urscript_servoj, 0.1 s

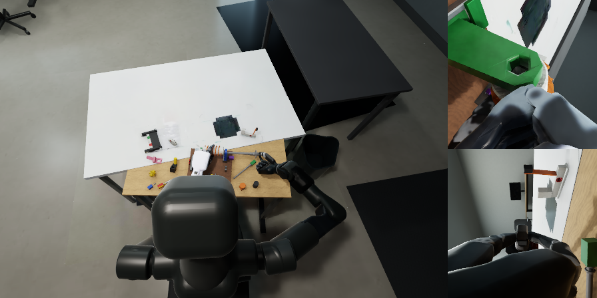R joints -35 -56 40 -6 159 -1 -53, 492 -257 95, 91 41 -1, -2 2 -100, 11, tips -22 110 162, -23 143 179, -27 98 112, -46 102 113, -63 103 107. L joints -21 -1 -21 13 84 6 25, 513 -15 94, 56 -71 -43, 50 -12 86, 53, tips 47 101 159, 49 175 163, 42 111 102, 62 113 95, 77 117 89. Camera -27 -37 1125, 47 -3 -88, -4 -100 2
servoj([-0.6183, -0.9699, 0.6987, -0.1065, 2.7802, -0.0198, -0.9249]) # right
rq_move(215) # right
set_thumb([-0.022, 0.110, 0.162]) # right
set_index([-0.023, 0.143, 0.179]) # right
set_middle([-0.027, 0.098, 0.112]) # right
set_ring([-0.046, 0.102, 0.113]) # right
set_little([-0.063, 0.103, 0.107]) # right
servoj([-0.3687, -0.0256, -0.3650, 0.2291, 1.4621, 0.1064, 0.4419]) # left
rq_move(70) # left
set_thumb([0.047, 0.101, 0.159]) # left
set_index([0.049, 0.175, 0.163]) # left
set_middle([0.042, 0.111, 0.102]) # left
set_ring([0.062, 0.113, 0.095]) # left
set_little([0.077, 0.117, 0.089]) # left

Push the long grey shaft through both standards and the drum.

servoj([-0.6156, -0.9701, 0.6992, -0.1077, 2.7790, -0.0221, -0.9251]) # right
rq_move(255) # right
servoj([-0.3768, -0.0305, -0.3636, 0.2420, 1.4371, 0.0923, 0.4557]) # left
rq_move(243) # left
set_thumb([0.047, 0.100, 0.159]) # left
